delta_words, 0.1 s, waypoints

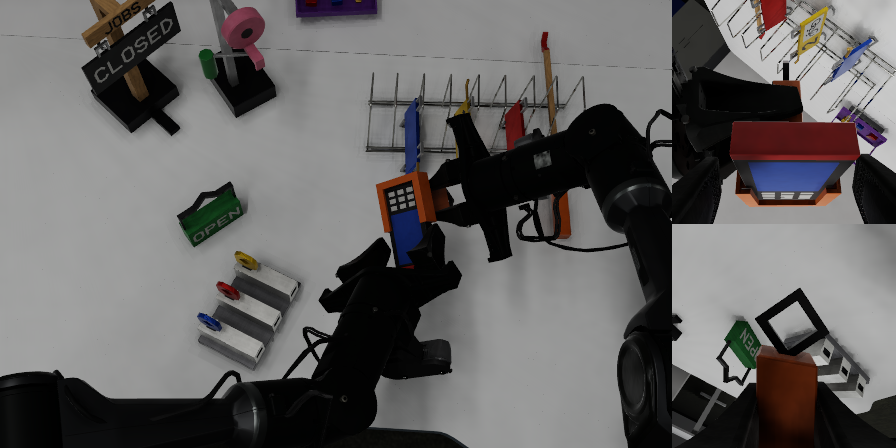R 112 772 364, -64 76 11, 28 37 -88, 25. L 79 741 297, 38 38 84, -76 65 5, 66. Camera 954, 0 92 40, 100 0 0

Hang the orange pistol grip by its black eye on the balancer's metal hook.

R away 2 cw 1 tipleft 1 close 25 L left 15 up 10 near 30 cw 1 open 4
